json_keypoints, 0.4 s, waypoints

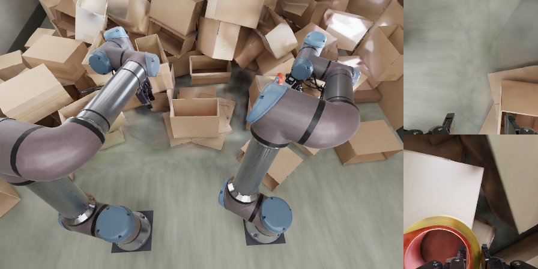R 575 -488 299, 0 0 -100, -98 -19 0, 20. L 499 185 372, -28 -25 -93, 96 -3 -28, 60. Camera -133 -23 1119, 52 -1 -86, -5 -100 -1
{"right": {"points": [575.1, -488.1, 418.6, 594.3, -484.3, 298.5, 555.2, -491.9, 298.6]}, "left": {"points": [532.3, 215.0, 483.5, 537.5, 183.7, 361.0, 460.4, 186.3, 383.4]}}

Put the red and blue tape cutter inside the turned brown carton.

{"right": {"points": [576.1, -478.1, 469.1, 585.2, -476.0, 349.0, 565.5, -479.7, 349.2]}, "left": {"points": [532.3, 215.1, 483.4, 537.4, 183.7, 360.9, 460.6, 186.3, 383.2]}}
